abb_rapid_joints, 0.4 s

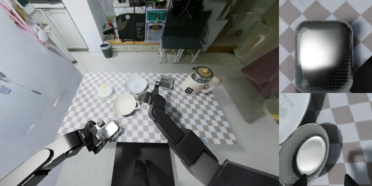R joints -4 2 41 -101 -6 -52 63, 483 -42 103, 58 7 -81, -16 -97 -20, 38. L joints -40 -47 -10 125 24 -12 -48, 254 240 102, 30 -30 -91, -71 -71 0, 100. Torso joints 29. Base. Camera 219 26 615, 50 2 -87, 2 -100 -1
T_ROB_R: MoveAbsJ [-4.2,1.7,40.5,-100.9,-6.2,-51.7,62.5], vmax, fine, tool0;
T_ROB_R: g_MoveTo 37.7;
T_ROB_L: MoveAbsJ [-39.7,-46.6,-9.5,125.3,24.0,-12.1,-48.1], vmax, fine, tool0;
T_ROB_L: g_MoveTo 99.6;
Set_torso [29.3];
Set_base [0.0,0.0,0.0];

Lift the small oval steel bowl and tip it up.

T_ROB_R: MoveAbsJ [-8.9,1.1,37.1,-90.2,-14.3,-47.3,59.5], vmax, fine, tool0;
T_ROB_R: g_MoveTo 38.8;
T_ROB_L: g_MoveTo 100.0;
Set_base [-0.1,0.0,0.0];
